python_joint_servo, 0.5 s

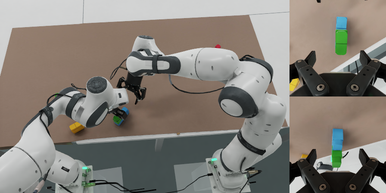R joints 23 17 23 -111 30 117 63, 312 89 93, -48 31 -82, -54 -84 0, 88. L joints -30 -43 -23 -161 -17 124 -1, 230 157 130, 7 -4 -100, -57 -82 -1, 87. Camera -161 27 1131, 43 -2 -90, -7 -100 -1
right.servo_j([0.401, 0.301, 0.405, -1.945, 0.532, 2.038, 1.092])
right.gripper.move(0.088)
left.servo_j([-0.523, -0.752, -0.405, -2.801, -0.291, 2.166, -0.012])
left.gripper.move(0.087)

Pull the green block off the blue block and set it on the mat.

right.servo_j([0.413, 0.319, 0.415, -1.969, 0.559, 2.097, 1.090])
left.servo_j([-0.531, -0.725, -0.424, -2.828, -0.317, 2.229, -0.031])
